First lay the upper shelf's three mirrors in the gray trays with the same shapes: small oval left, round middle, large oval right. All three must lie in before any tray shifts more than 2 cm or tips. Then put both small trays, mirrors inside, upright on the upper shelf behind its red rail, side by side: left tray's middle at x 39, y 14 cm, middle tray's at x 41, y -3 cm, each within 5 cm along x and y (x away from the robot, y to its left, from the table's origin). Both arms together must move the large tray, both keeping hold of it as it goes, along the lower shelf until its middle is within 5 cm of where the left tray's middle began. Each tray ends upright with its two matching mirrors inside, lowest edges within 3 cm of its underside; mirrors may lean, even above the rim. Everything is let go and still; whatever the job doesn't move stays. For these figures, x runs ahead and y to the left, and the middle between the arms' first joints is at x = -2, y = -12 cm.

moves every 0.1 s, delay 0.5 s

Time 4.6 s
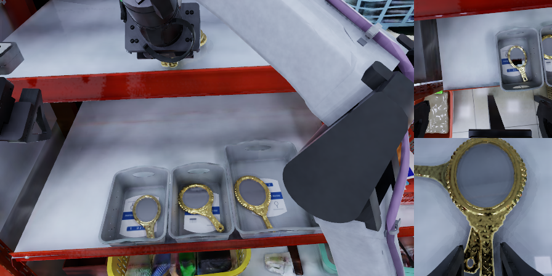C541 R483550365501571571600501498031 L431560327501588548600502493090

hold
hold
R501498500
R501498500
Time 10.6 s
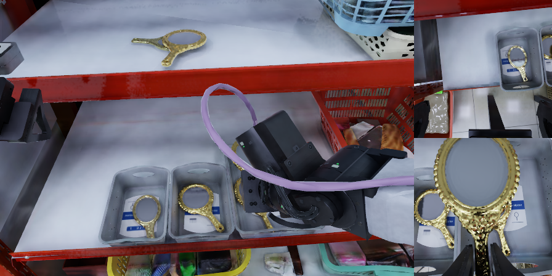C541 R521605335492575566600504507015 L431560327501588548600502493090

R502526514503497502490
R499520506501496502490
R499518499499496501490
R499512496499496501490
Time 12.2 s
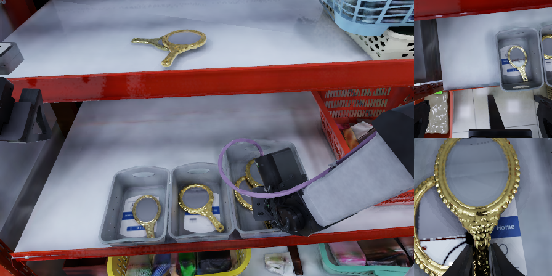C541 R531635349499576565600499502015 L431560327501588548600502493090

R500500500500500500516 L509491500499500499460
R500500500500500500516 L518481501498499497460
R500492495497498499514 L531465513501502497460
R500485490494495499500 L538456522505502496479
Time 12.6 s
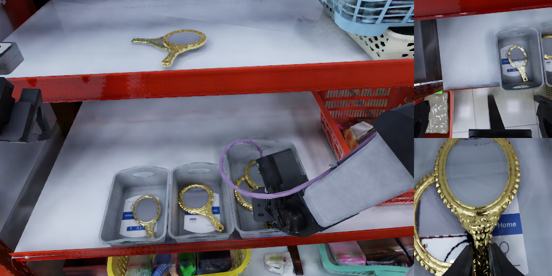C541 R531636349498577564600500503015 L431560327501588548600502493090

R512474496495493504500 L543463537509503495489
R524466505497492509500 L545472546512502495500
R539466509498494511500 L544485552513501495500
R541468508499493512500 L543485554516500495500
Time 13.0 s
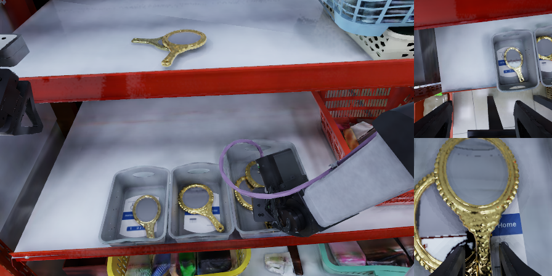C541 R531636348498577564600500503029 L435556329503587549599502490046

R536474506500495509500 L541487554516498496500
R531478505501496507500 L541492553514498496500
R515486503501497504500 L543497550512498497500
R504490503501497503500 L545498546511498498500
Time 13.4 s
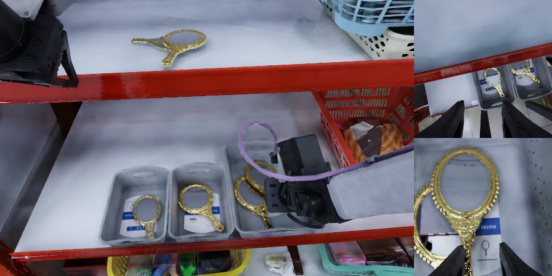C541 R538627349494577563600505504029 L451547341512584554598499479031

R497492502501497502500 L542499534509499499500
R497492503502498501500 L538498525507500499500
R497491504 L522493516506499499500
R498491504 L509489510505498498500
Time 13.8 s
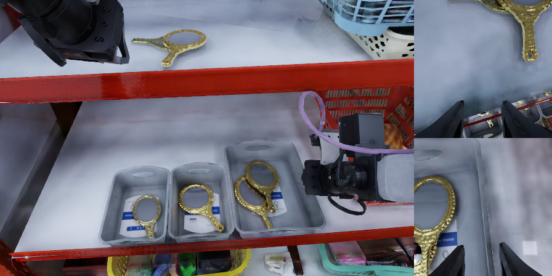C541 R554620352490576564599512501029 L466546355517576562597499474031

R498491504 L501487507505497498500
R498491504 L499489505504497498500
R498492504 L500490505504497499500
R498495503 L500490504504498499500
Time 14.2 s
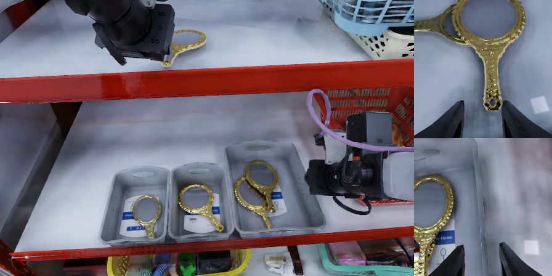C541 R554620351488577563599513502029 L481549363519574564596501470031

R499498501 L500492504503499499500
L501496503
hold
hold
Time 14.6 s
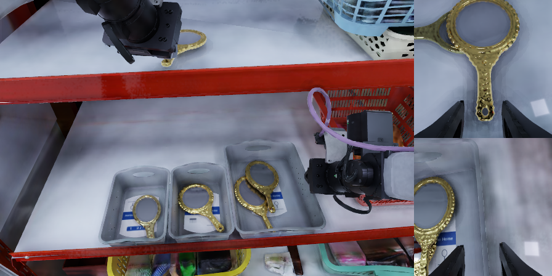C541 R554619352488576564599513502029 L482548365519573566596501471031

hold
hold
hold
hold
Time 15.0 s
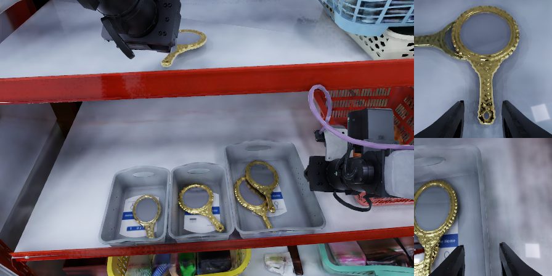C541 R554618352487575565599514503029 L482546366519571568596501473031

hold
hold
L502504505498500500500
L504508510497499501500
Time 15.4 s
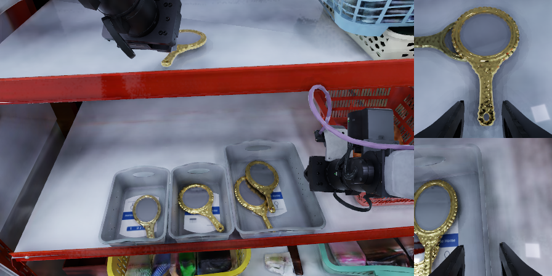C541 R554618352487575565599514503029 L482546366519571568596501473031

L504509510497499501500
L503512507496500501500
L501510505496499501500
L501508504496500500500
L501508503496500500500
L500511500494500501500
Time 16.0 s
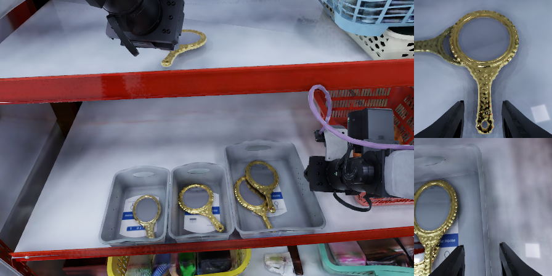C541 R554618352487575565599514503029 L483547368518571568596501473031

L499512499494500501500
L498513499493499501500
L497511497494499501500
L496509497495500501500
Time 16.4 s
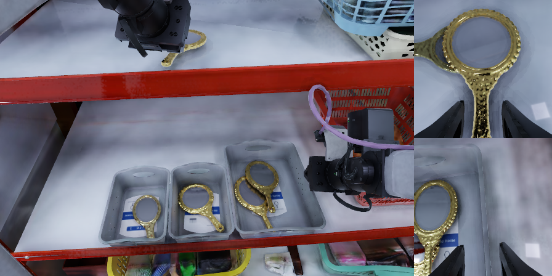C541 R554618352487575565599514503029 L485549371517573566596501473031

L496506496496500501500
L496505496496500500500
L496505496497500500500
L496505496497500500500
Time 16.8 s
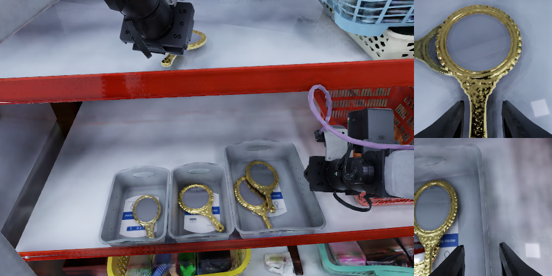C541 R554618352487575565599514503029 L485552372517575564596501473031

L497505497497500501500
L498505497
L499503498
L500502499
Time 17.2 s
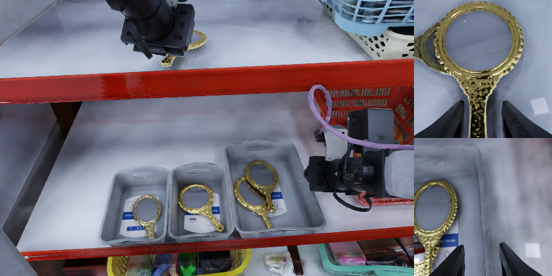C541 R554618352487575565599514503029 L485552372517576563596501473031

hold
hold
hold
L500500501500500500470
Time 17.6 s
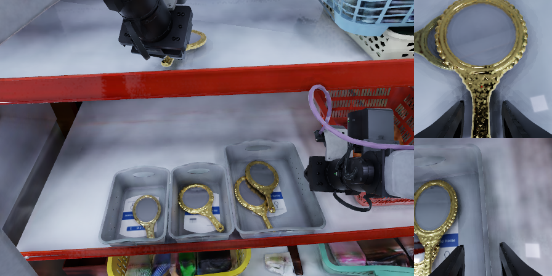C541 R554618352487575565599514503029 L484553371516577561596501473031

L500500500500500500469
L500500500500500500485
L500500501500500500485
L500500500500500500485
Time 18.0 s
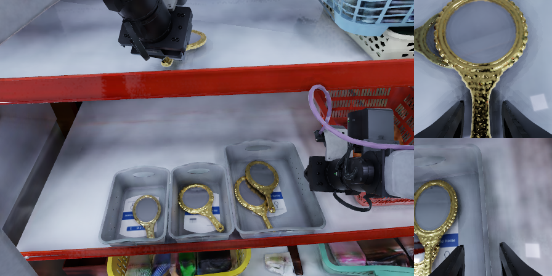C541 R554618352487575565599514503029 L484553371516578561596501473031

L499488499505499499490
L498477497509499498490
L496466491512499497490
L495456484515500496490
L495459486514500496490
L498469490511500497490
L501483497507500498490
L502490500505500499490
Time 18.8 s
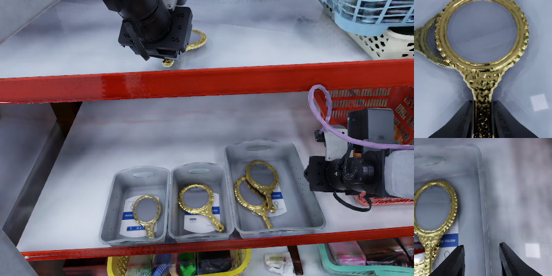C541 R554618352487575565599514503029 L484553370516577561596501473017

L503491501505500499490
L503491501505500499490
L502492500504500499490
L500493500503500499490
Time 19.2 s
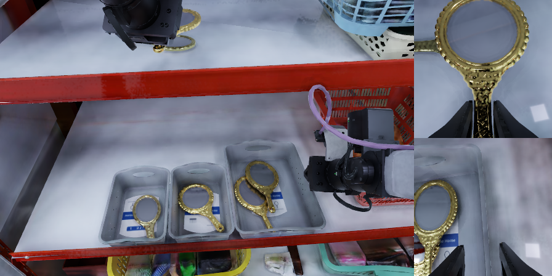C541 R554618352487575565599514503029 L482544367518571568597501474017

L499494499
L499496498
L499498498
hold
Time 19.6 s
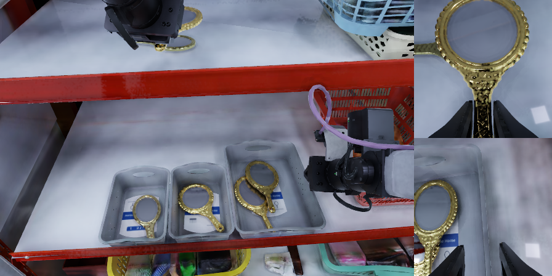C541 R554618352487575565599514503029 L483544367518570569596501474017

hold
hold
hold
L504498493503509493490
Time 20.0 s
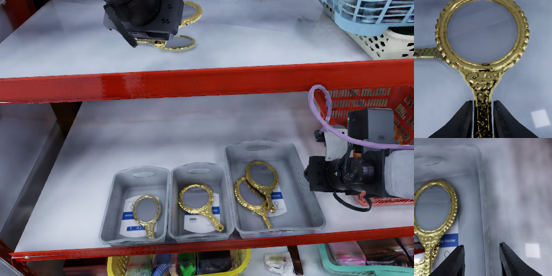C541 R554618352487575565599514503029 L483542367518568571597501474017

L507495486506519486490
L503497468508523484490
L498492458511521484490
L501496447511519488490
L503500444510517491490
L502509442506515495490
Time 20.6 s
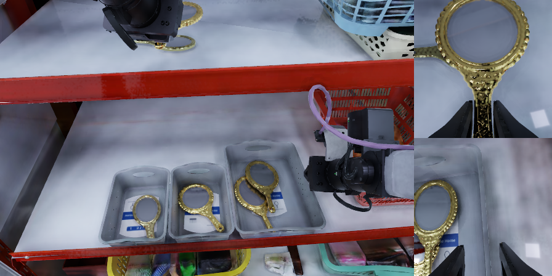C541 R554618352487575565599514503029 L483543366522568570596499471017

L500516439503513498490
L499523440498511504490
L495530442493508509490
L493539459489502514490
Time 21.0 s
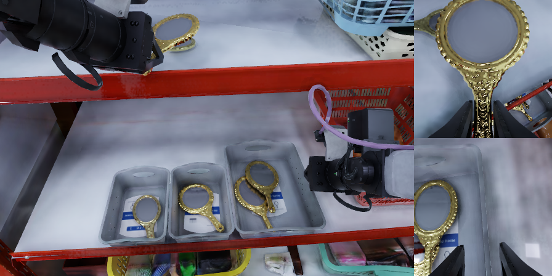C541 R554618352487575565599514503029 L479545350542559569589489456017

L491549476486495518490
L492557493484489520490
L492557503484485519490
L493557509485480516490
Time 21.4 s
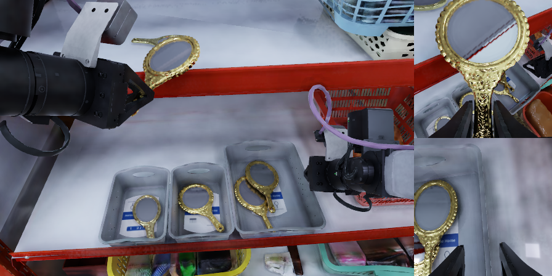C541 R554618352487575565599514503029 L479548329553553566582490443017

L494556510486477514490
L502552505488475507490
L510547502491473501490
L523548508492474498490
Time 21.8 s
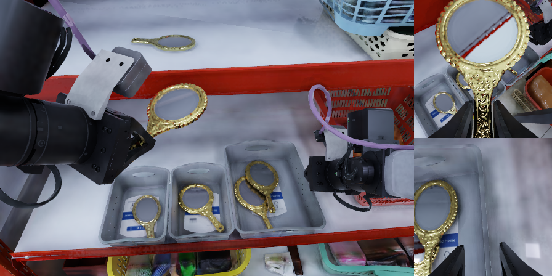C541 R554618352487575565599514503029 L479560320546566560581496442017

L533549518492475497490
L533553528492476497490
L530556531493478496490
L521560530493480496490
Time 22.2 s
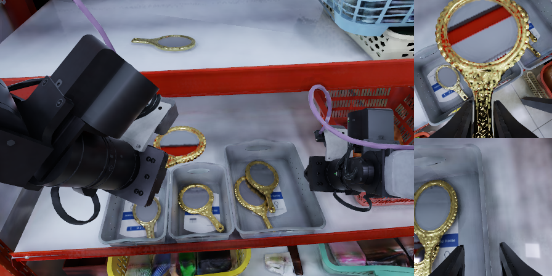C541 R554618352487575565599514503029 L480578321525580554590501457017

L515558531494481495490
L510556526494484496490
L506553521494487498490
L502543514495490499490
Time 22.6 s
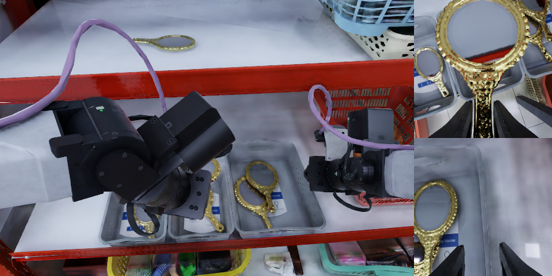C541 R554618352487575565599514503029 L490597325512586549597500476017

L499535510496493500490
L495528504496495501490
L492524500495496503490
L491517498495497503490
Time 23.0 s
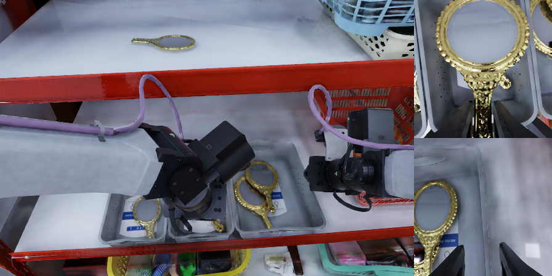C541 R554618352487575565599514503029 L494616333504589545600499493017

L491513497496497503490
L491510497496498503490
L491510496496498504490
L491510496496498504490
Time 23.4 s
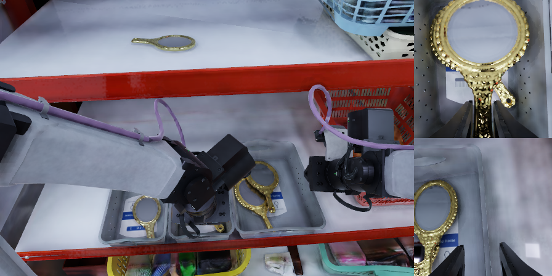C541 R554618352487575565599514503029 L495625336503590543600497499017

L490510496496498504490
L491508496496498504490
L492506496497499503490
L495504496497499502490
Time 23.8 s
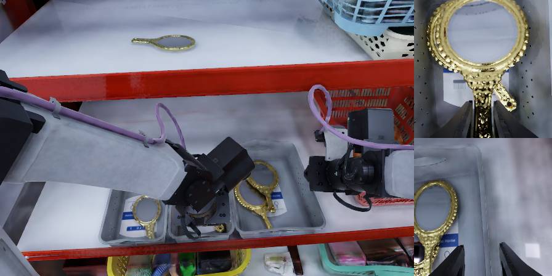C541 R554618352487575565599514503029 L496627337503590543600497499017

L497502497
L498501498
hold
hold
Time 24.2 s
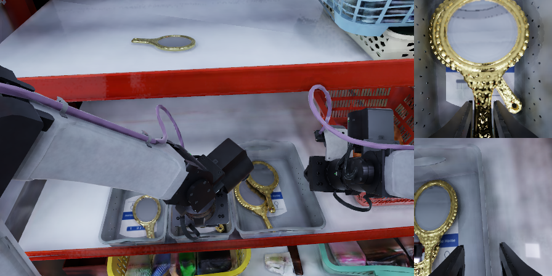C541 R554618352487575565599514503029 L494629337501591541600499501017

L500500500500500500538
L500500500500500500538
L500500500500500500528
hold
hold
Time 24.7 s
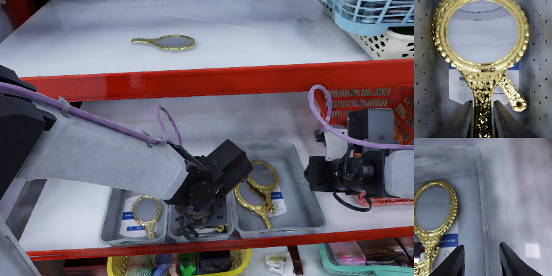C541 R554618352487575565599514503029 L493629336500592540600499501017

hold
L496489497499502502500
L491479493497503505500
L485460490498507504500
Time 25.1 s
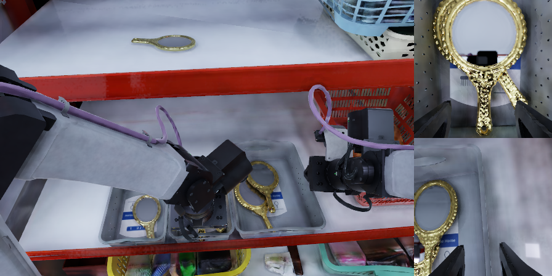C541 R554618352487575565599514503029 L493629336500592540600500502053

L484441491500511501500
L478431489503516499500
L473431486503518499500
L468437482503521500500
L466440481502522500500
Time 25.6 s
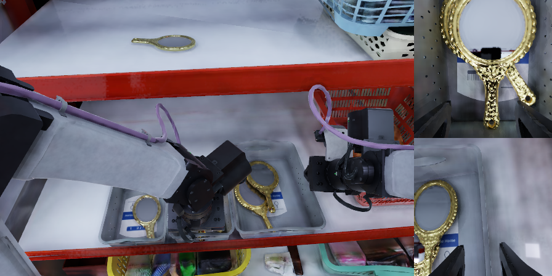C541 R554618352487575565599514503029 L491628334497593537600503501053

L466441481504524499500
L468440481505525499500
L473438481507528498500
L478436483508530497500
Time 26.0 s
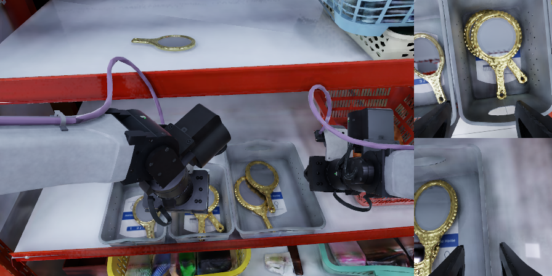C541 R554618352487575565599514503029 L484608332504591541600500490053

L484433489511531495500
L490432493514533494500
L498434501515534494500
L505436507517534494500
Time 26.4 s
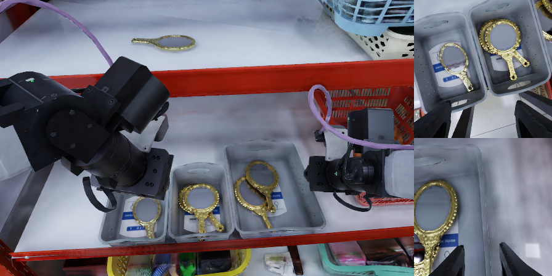C541 R554618352487575565599514503029 L473588328515589544596497474053

L509441520516534494500
L510449531514533494500
L510458543512532494500
L511463548512530494500
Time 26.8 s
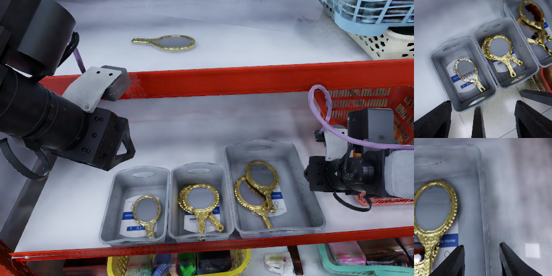C541 R554618352487575565599514503029 L464567328528582549590496456053

L511472553512528493500
L509474555514526492500
L508480557514524491500
L508486560513522491500
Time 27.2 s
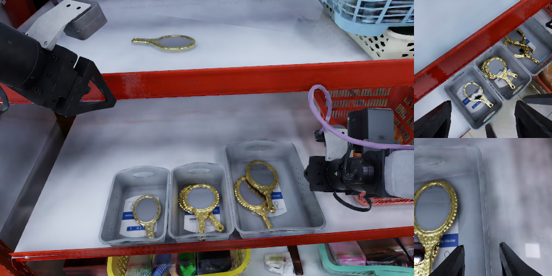C541 R554618352487575565599514503030 L461550338544575550577497437053

L509492557513520490500
L509494553513518490500
L507496543512514491500
L506496536511511493500
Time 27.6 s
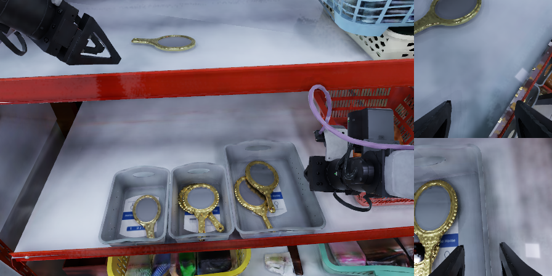C541 R554618352487575565599514503030 L461545359558570542562497421053

L506493518508508494500
L506489506507506495500
L506488497505504496500
L506487496505504497500
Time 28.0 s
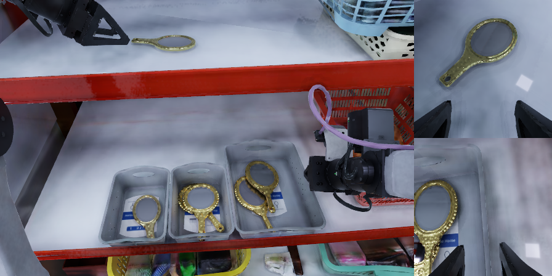C541 R554618352487575565599514503030 L461547381569562537549499413053

L506487496505504497500
L506487496505504497500
L505489497505503497500
L503492498503502498500
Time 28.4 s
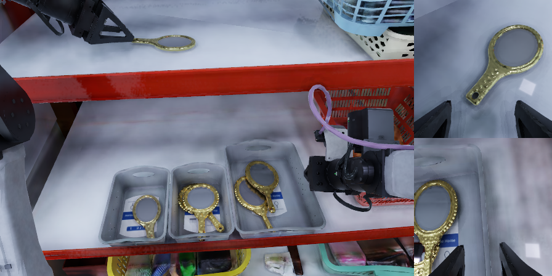C541 R554618352487575565599514503030 L461549388572559536545501410053

L502494499
L501494499
L500496499
L500498499
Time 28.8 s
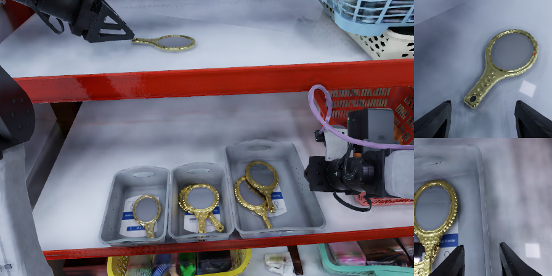C541 R554618352487575565599514503030 L462548388574557536543501410053

hold
hold
hold
L503505502499500502500
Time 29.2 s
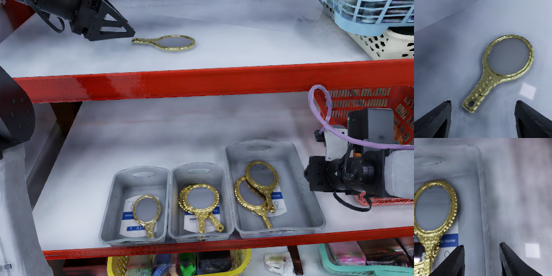C541 R554618352487575565599514503030 L463546388575555536541502409053

L507511505498500504500
L509517506497500506500
L508523508496500508500
L506526507494499509500
L502527508494499509500
L500525502493498509500
L499522495493498508500
L500521488491499509500
L500515482492499510500
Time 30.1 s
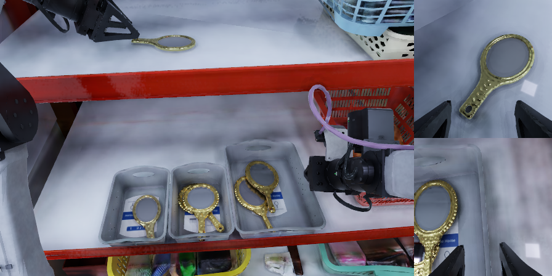C541 R554618352487575565599514503030 L465548388574558535540504408053

L501508478494499511500
L503508475493499511500
L504508476493499511500
L504510479492499511500
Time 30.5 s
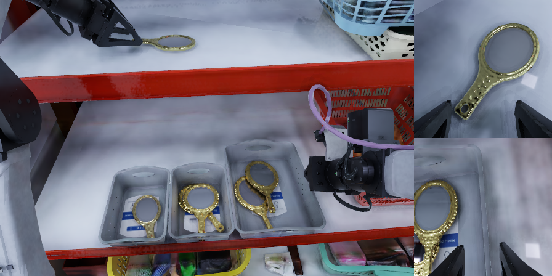C541 R554618352487575565599514503030 L465552387570563533540503409053

L504511491493499508500
L503511501494499505500
L503509507496499502500
L504513511495498501500
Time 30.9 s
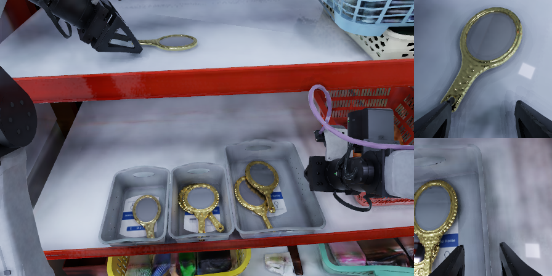C541 R554618352487575565599514503030 L466552381565570531540503408053

L506519511493499501500
L507519512494499500500
L507517512495499500500
L508515512495499500500
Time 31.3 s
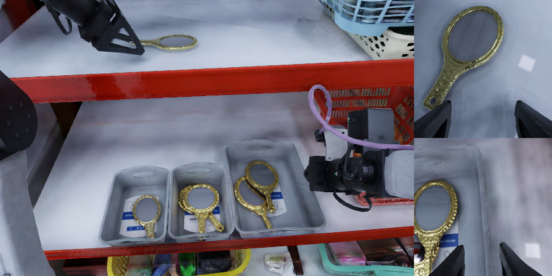C541 R554618352487575565599514503030 L468550378561573530539506408053

L507515512496499500500
L505515511496499500500
L503515508495499500500
L503515507495499500500
